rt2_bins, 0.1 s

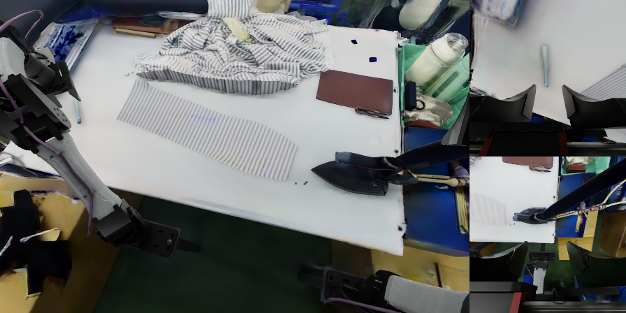R 281 -340 311, 48 2 -88, 3 -100 -1, 87. L 335 679 69, 21 16 -96, 59 -81 -1, 60. Camera 2 -3 704, 37 14 -92, 24 -97 -5

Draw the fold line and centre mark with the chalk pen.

0 128 128 128 128 128 128 0 128 128 126 127 128 128 83
